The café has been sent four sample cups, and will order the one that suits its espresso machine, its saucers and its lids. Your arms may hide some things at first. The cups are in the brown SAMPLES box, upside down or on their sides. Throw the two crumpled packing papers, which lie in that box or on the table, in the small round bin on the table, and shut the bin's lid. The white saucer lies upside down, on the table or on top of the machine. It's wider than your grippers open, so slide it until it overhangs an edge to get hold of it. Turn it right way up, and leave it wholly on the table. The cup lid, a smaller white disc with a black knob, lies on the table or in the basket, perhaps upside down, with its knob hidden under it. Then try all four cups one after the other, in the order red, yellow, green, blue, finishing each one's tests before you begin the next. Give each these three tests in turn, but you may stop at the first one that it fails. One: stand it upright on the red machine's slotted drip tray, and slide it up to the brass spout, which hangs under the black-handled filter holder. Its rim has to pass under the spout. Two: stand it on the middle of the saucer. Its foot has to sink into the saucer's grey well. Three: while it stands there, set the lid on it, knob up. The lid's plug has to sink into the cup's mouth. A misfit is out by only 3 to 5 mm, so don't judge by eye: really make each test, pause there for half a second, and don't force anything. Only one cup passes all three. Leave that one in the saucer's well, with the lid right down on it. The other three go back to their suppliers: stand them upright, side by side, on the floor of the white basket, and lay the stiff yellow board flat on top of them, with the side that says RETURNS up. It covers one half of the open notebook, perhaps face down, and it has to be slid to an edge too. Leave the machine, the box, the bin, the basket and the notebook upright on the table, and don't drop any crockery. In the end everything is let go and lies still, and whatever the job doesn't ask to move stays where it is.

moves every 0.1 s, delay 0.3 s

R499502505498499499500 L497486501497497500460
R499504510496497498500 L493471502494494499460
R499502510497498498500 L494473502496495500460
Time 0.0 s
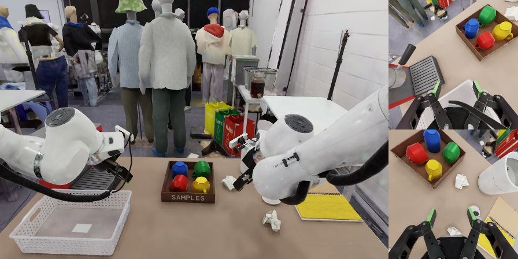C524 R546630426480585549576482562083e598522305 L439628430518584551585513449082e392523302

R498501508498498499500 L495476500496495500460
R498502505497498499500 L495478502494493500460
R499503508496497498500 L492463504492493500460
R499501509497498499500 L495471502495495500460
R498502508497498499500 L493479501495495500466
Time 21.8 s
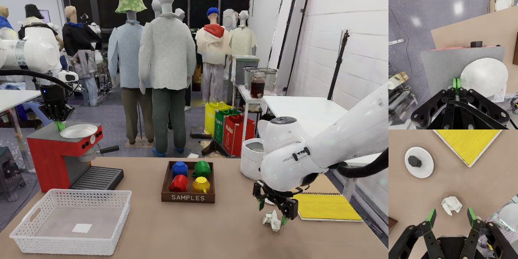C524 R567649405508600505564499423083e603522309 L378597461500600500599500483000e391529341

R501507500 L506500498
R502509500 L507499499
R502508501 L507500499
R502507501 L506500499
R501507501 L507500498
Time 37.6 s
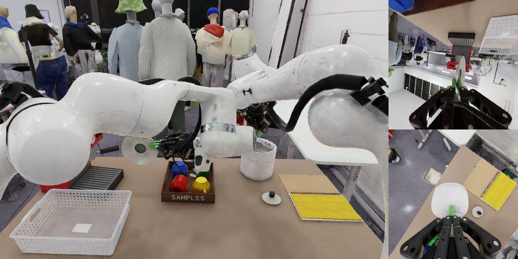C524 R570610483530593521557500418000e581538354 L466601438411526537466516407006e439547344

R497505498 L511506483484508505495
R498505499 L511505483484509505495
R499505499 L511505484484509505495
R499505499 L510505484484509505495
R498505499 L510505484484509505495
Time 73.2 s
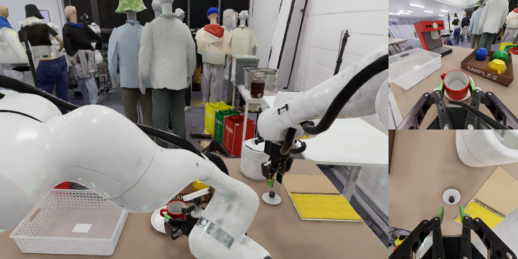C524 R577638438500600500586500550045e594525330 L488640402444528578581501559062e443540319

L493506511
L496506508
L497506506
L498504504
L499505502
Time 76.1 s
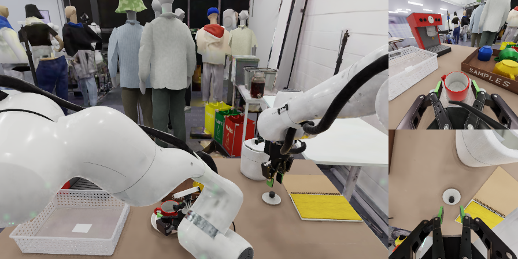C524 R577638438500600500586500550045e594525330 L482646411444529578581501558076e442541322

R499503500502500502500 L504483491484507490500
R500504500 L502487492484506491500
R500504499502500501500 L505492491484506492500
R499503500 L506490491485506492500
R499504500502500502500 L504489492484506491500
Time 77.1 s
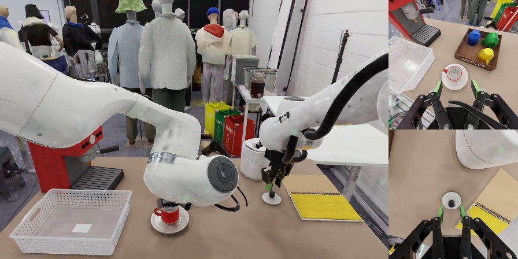C524 R577644439497600507587500550045e594525330 L489628400472574561591500542077e409525319

R500504500 L474499500493494495500
R500504500502500501500 L477499500492493494500
R500504501 L473499501491491493500
R500504500501500501500 L473498502492493494500
R499504499 L472496501492494494500
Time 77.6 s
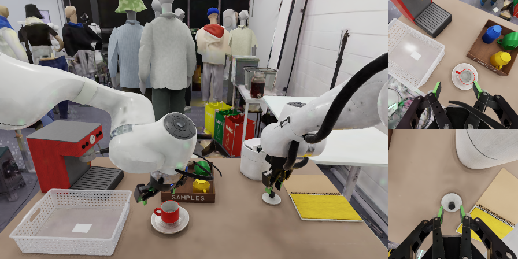C524 R577646439494599510587500550045e594525329 L475626401478588542584495554082e393523317

R499504501 L473499498491491493500
R500504500 L475500501492493494500
R500505501 L473497502493493493500
R500504500 L473498499492491493500
R500504500 L475499501492493495500
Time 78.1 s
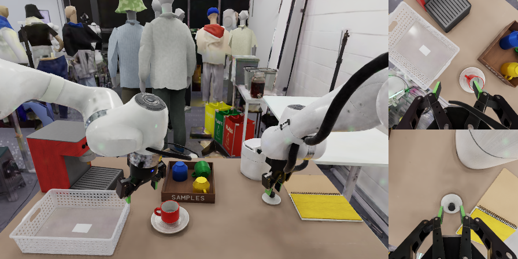C524 R577648439494599511587500550045e594525330 L462625401482595527575495566082e384523315

R500503500 L477498501493495495500
R499503500 L483500499494494496500
R499503500 L481500501494494495500
R499503501 L483498501495496496500
L490499498497498498500
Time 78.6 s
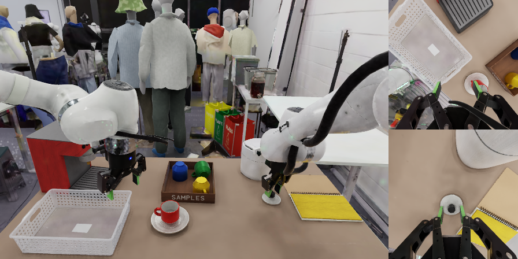C524 R577650439494599512587500550045e594525331 L448623402491599512564497576082e373525312

R499501500 L493501500497498499500
R499502500 L493501500497497498500
R499502500 L491500501497497498500
R499502500 L492499500498498498500
R499502500 L494499499498498499500
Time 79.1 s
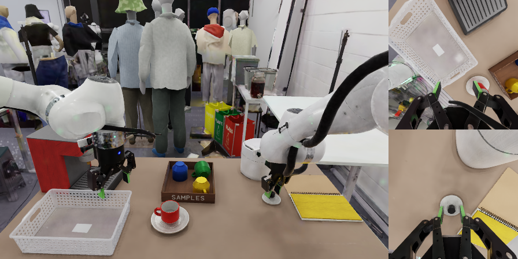C524 R577651439494599512587499550045e594525332 L442622403496600505560498580082e370526311

R499502500 L493500500497498498500
L494500500497499499500
R499501500501500501460 L496500500
R499500500501500501460
R500500500500500501460
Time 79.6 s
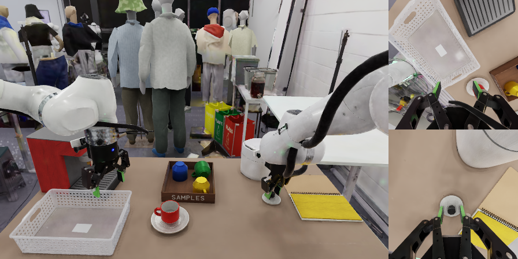C524 R577652439494599512587499550045e594525332 L438622403500600501556500583082e368526310

R500499500500500500468
R500499500500500500477
R501500500500500500479
R501500500500500500479
R501500500500500500479
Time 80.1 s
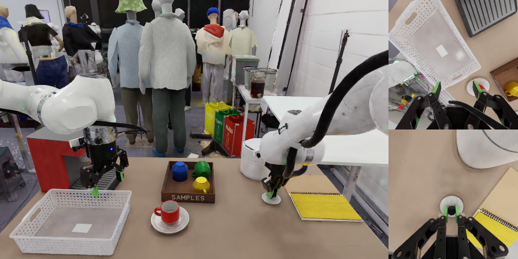C524 R577652439493599512587500550022e594525332 L438622403500600500556501583082e368526310

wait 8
R500485500
R500469500
R490453496
R481451491500500500490
R470472488
R468490486501500501490
R468502487502501501490
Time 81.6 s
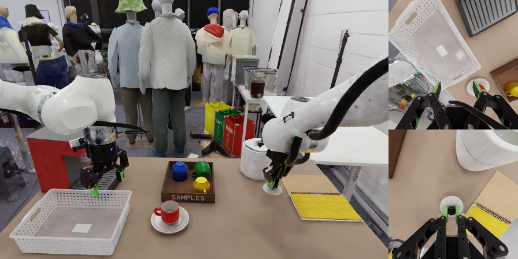C524 R575639438492599513587500550021e596524325 L438622403499600499556501583082e368526310

R478499492
R477497490
R474499490501500500490
R464500486
R476499490
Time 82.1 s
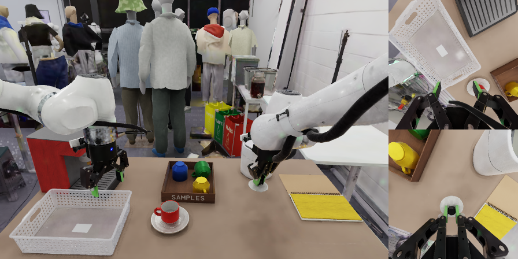C524 R560633433491598515587500550021e596522318 L438622403499600499556501583082e368526310

R480499492501501501490
R475499491502501501490
R463500485
R474500489
R479499492501500501490
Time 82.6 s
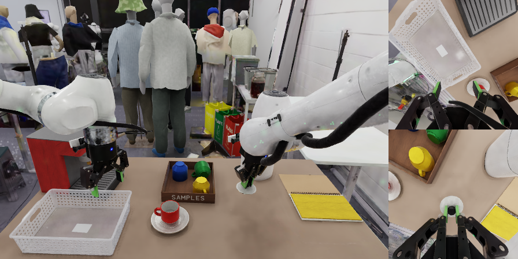C524 R547633427490598517587500550021e595522316 L438622403499600499556501583082e368526310

R475499492502500501490
R463499486
R475500490501501500490
R479500493502501501490
R474500492
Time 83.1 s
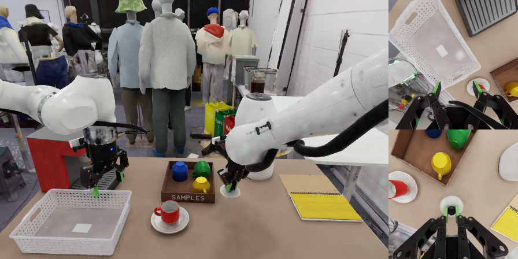C524 R531632421488597519586500550021e593522314 L438622403499600499556501583082e368526310

R462501485
R474500491501500500490
R478500494
R474500491502501501490
R463500486
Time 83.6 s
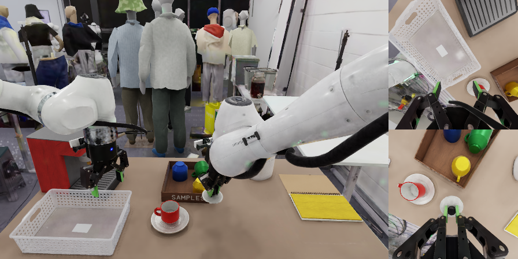C524 R517632415487597521586500550021e590522314 L438622403499600499556501583082e368526310

R475500492
R478500494501500500490
R475499492502500501490
R469500488
R477500492
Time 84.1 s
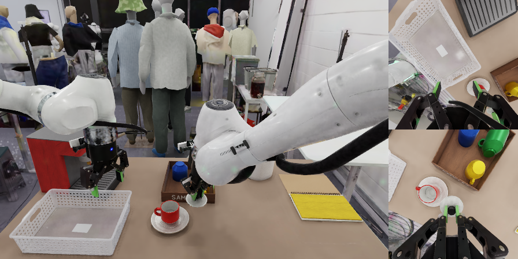C524 R504631410486596524587500550021e587523316 L438622403499600499556501583082e368526310

R488500498
R489500497
R488500495501501500490
R487500496
R490500497
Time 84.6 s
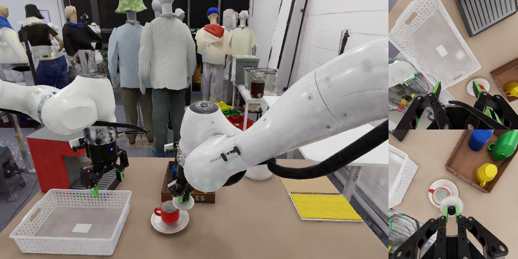C524 R494631406485596525587500550021e585524318 L438622403499600499556501583082e368526310

R492500499
R492500498
R491501497
R492500497501500500490
R495500499
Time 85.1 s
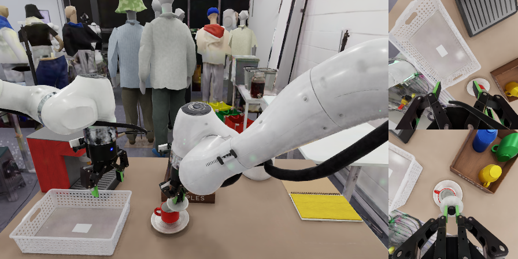C524 R489631405485595526587500550021e584524319 L438622403499600499556501583082e368526310

R497500499
hold
hold
hold
R494504507
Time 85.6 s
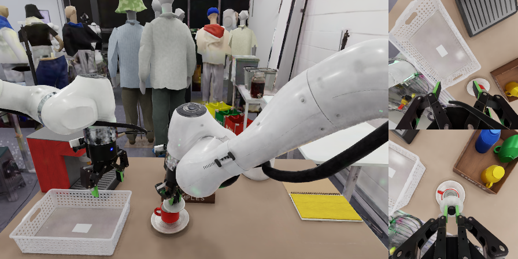C524 R487631404485595527587500550021e583524320 L438622403499600499556501583082e368526310

R490506512
R489507514
R492506511
R495504507
R495504505
R497504504
R499504501
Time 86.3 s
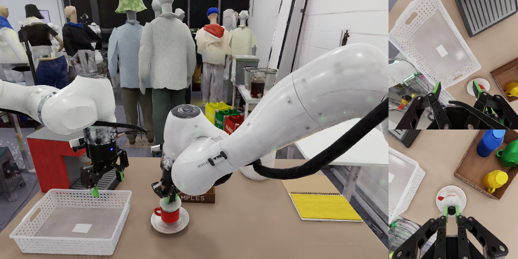C524 R483634408485595527587500550021e580526325 L438622403499600499556501583082e368526310

R500505499
R500504499
R501502498
R502500496
R502500496500500501519
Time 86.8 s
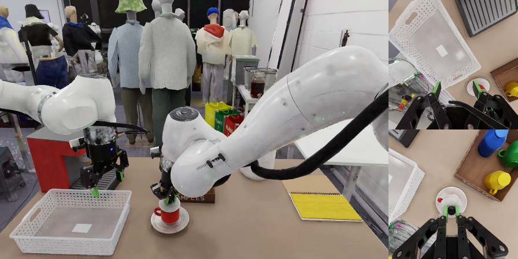C524 R483636409485595527587500550021e579526327 L438622403499600499556501583082e368526310

R501501497500500501519
R500501499500500501519
R500500500500500500511
R500500501
hold
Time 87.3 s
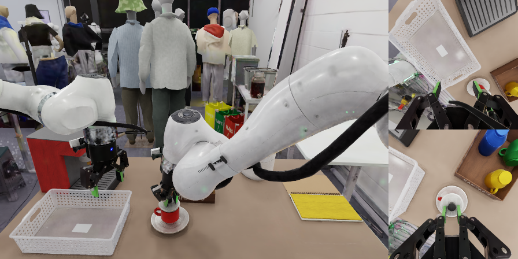C524 R483636408484595527587500550034e579526326 L438622403499600499556501583082e368526310

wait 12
R500500501495500497500
R499500501491500495500
R497499503485500492500
R496499504484500491500
R497499504485500491500
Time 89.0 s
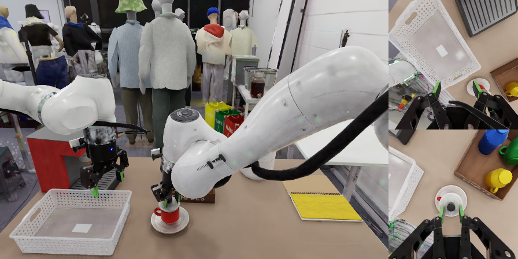C524 R484636408487596524587500550041e578527328 L438622403499600499556501583082e368526310

R495498504488500493500
R498499500493500497460
R498499499497500500460
R500499498500500501463
R500499498500500500473
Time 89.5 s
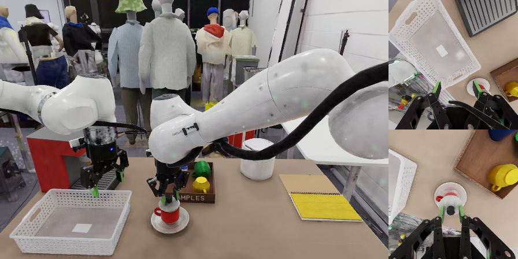C524 R483636410501600500587499549039e572532339 L438622403499600499556501583082e368526310

R500499499500500501479
R500499499500500500479
R500499499500500500479
hold
hold
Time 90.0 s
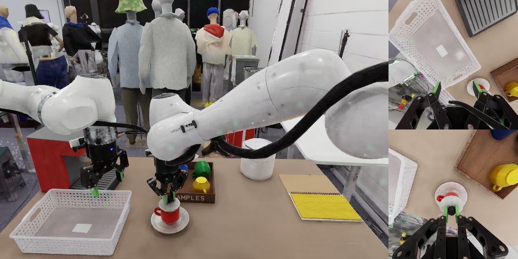C524 R482636410501600499587500549021e571533340 L438622403499600499556501583082e368526310

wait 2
R501499498
R502499497501500501490
R502500496
R502502496
R500502498500500500515
R499501500500500500515
R499500501500500500515
